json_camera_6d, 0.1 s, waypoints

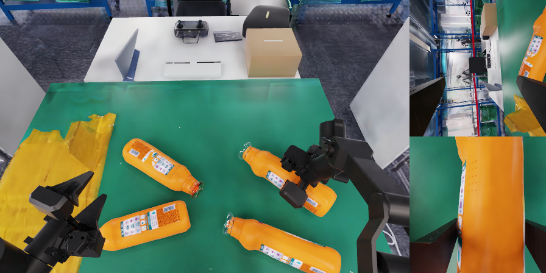R 256 130 708, -22 39 90, 63 -64 43, 65. L -225 106 495, 38 -68 62, -2 67 75, 86. Camera 726, -2 -58 -81
{"right": {"position": [0.256, 0.130, 0.708], "rotation": [-0.741, -0.664, 0.103, 0.634, -0.641, 0.431], "gripper": 0.065}, "left": {"position": [-0.225, 0.106, 0.495], "rotation": [0.925, 0.296, -0.239, -0.021, 0.666, 0.745], "gripper": 0.086}}

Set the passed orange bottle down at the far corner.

{"right": {"position": [0.260, 0.137, 0.708], "rotation": [-0.740, -0.664, 0.107, 0.637, -0.640, 0.430], "gripper": 0.024}, "left": {"position": [-0.225, 0.106, 0.495], "rotation": [0.925, 0.301, -0.230, -0.031, 0.664, 0.747], "gripper": 0.086}}
